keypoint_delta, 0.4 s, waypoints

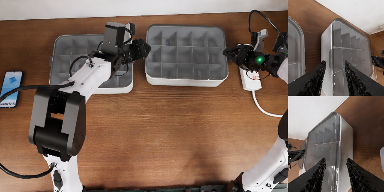R 310 701 434, -62 55 57, 68 73 3, 43. L -8 691 450, 58 62 53, 76 -64 -8, 43. Camera 793, -1 93 36, 100 1 0

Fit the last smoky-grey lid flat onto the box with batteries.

R502498500498495503504501504 L498500500501500502492504502
